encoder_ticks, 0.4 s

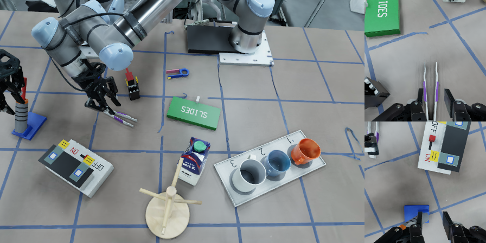R joints 74 -88 106 -112 -90 -87, 523 -389 227, 5 -2 -100, 94 -32 5, 35. L joints -142 -135 -72 -79 117 238, 415 -174 64, 21 45 -87, 91 -41 1, 35. Camera 881 -1 772, -51 8 -86, 2 100 8
2885,1047,3248,779,1028,1053,35,434,518,1234,1153,3382,4760,35

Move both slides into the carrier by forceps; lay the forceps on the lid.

2885,1047,3248,779,1028,1053,34,426,508,1237,1153,3385,4763,35
